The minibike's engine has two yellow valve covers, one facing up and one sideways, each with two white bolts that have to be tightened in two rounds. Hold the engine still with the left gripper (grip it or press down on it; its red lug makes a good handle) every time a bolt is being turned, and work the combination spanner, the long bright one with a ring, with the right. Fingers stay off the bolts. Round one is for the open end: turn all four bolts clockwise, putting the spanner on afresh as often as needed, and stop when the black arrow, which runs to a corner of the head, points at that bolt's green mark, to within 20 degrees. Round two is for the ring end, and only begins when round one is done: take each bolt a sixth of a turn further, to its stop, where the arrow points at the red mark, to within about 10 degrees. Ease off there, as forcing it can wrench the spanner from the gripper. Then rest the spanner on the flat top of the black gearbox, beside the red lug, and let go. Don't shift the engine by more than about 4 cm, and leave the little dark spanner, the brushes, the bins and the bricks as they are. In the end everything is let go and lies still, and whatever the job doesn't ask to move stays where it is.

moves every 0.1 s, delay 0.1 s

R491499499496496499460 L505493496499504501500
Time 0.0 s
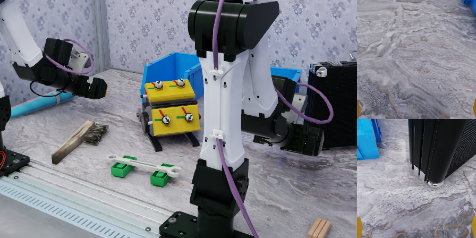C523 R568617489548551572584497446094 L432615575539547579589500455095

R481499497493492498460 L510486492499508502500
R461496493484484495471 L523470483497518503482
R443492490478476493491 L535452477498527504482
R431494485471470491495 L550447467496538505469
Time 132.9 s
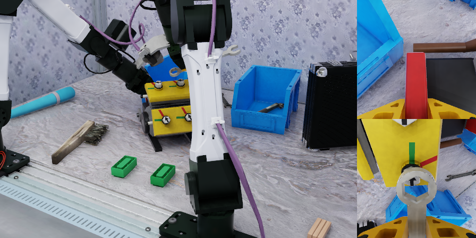C523 R505583522524590537480468592014 L484611554573565519526500403016

R502517502496501500490
R502517501496501500490
R502514502497501500490
R502513501497501500490
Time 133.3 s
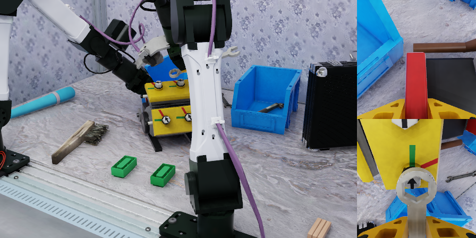C523 R505584522523590536480468593014 L484611554573565519526500403016

R503511501
R503506501
R502501500
hold
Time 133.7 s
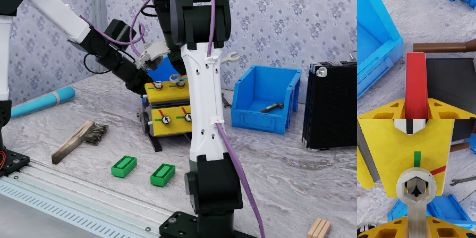C523 R505587522524591534480470593014 L484611554573565519526500403016

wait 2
R502502501
R504505502499501500490
R506506503498502500490
R508506503498502499490
R508505503499503499490
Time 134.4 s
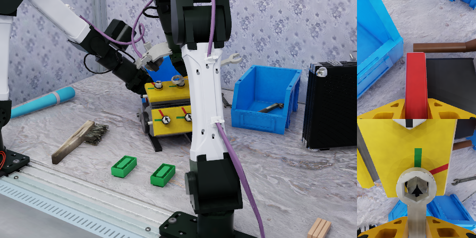C523 R507588523524591533481471594014 L484611554573565519526500403016

R510504503499503499490
R512504503499503499490
R514504503499504499490
R515504503498504499490
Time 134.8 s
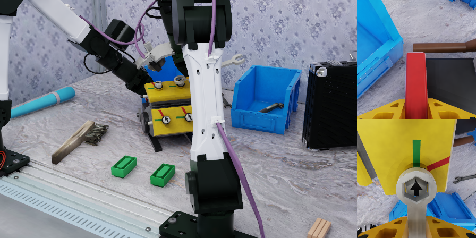C523 R508589523524591532483471594014 L484611554573565519526500403016

R515502503499504499490
R513501502499502500490
R511502503499500502490
R509502503499497505490
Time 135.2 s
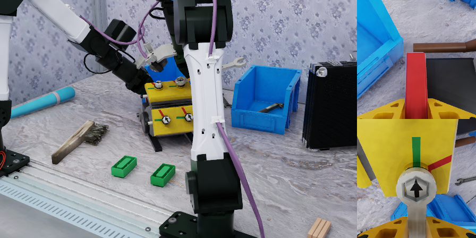C523 R509590523521592532484471595014 L484611554573565519526500403016

R506503503499494508490
R504504503499492510490
R502505504499491512490
R501505503499492513490
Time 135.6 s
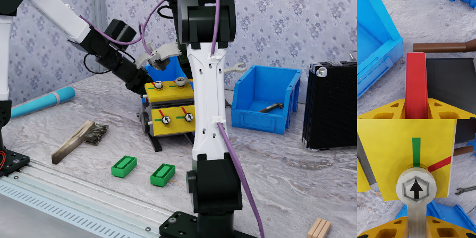C523 R509591524510595531483471594014 L484611554573565519526500403016

R499506503498492514490
R499506503498493513490
R498506503498494511490
R498504502499495507490
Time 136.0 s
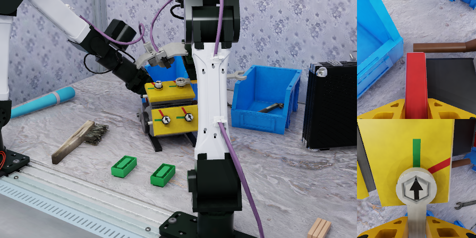C523 R509592525495595529482470594014 L484611554573565519526500403016

R499500501499497504490
hold
hold
hold
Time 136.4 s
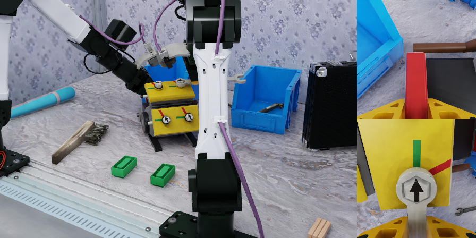C523 R509593525491595529482470594014 L484611554573565519526500403016

hold
hold
hold
hold
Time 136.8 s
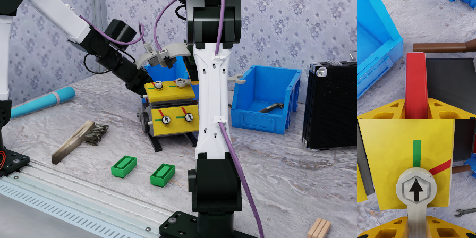C523 R509593525490595528481470594014 L484611554573565519526500403016

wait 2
R500500499500504501490
R500500498500508502490
R499502494499518505490
R497503491498527508490
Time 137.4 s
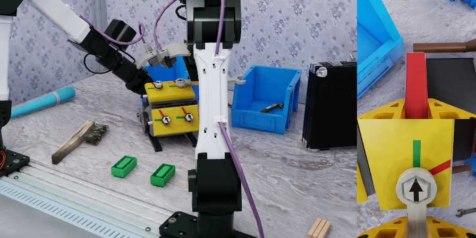C523 R509593525490596528483471594014 L484611554573565519526500403016

R497504488497536511490
R496504487497542513490
R494505485496548515490
R492505485495551516490
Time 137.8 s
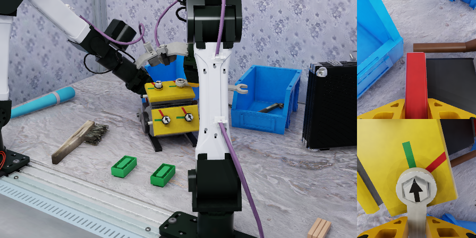C523 R509594522489595528513474596014 L484611554573565519526500403016

R490504485495552516490
R490504485495553516490
R489504487495552516490
R489503488495551515490
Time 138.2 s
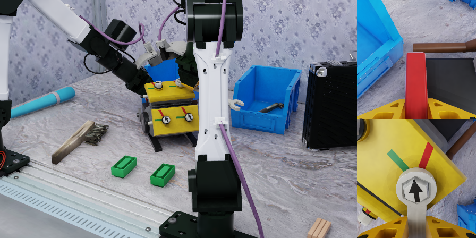C523 R508595519489595528556483581014 L484611554573565519526500403016

R489502490496545513490
R490502492497538511490
R492501494499529508490
R494501495500523506490
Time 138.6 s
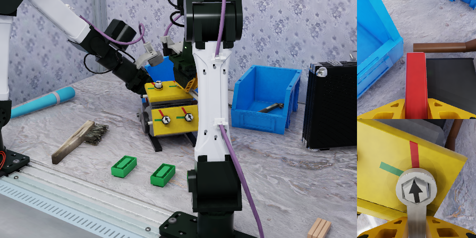C523 R506595517489596527583494556014 L484611554573565519526500403016

R498500497501513503490
R500500498501508501490
R501500499502500499490
R502499500503492497490
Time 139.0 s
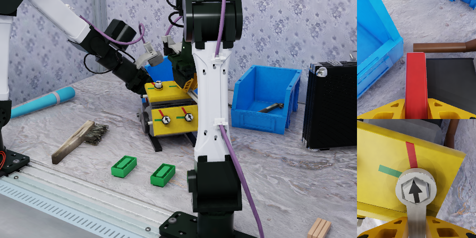C523 R506595516489596527585495552014 L484611554573565519526500403016

R503499501503486495490
R505499502504481494490
R504498502503484494490
R503497501503488496490
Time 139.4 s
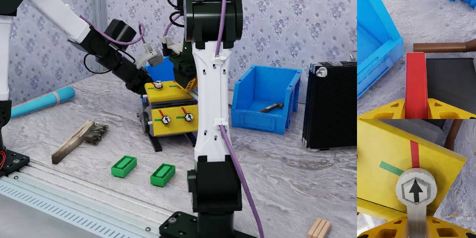C523 R506595517489595528579491561014 L484611554573565519526500403016

R502493498502493497490
R502488496501496498490
R503483494
R503479492
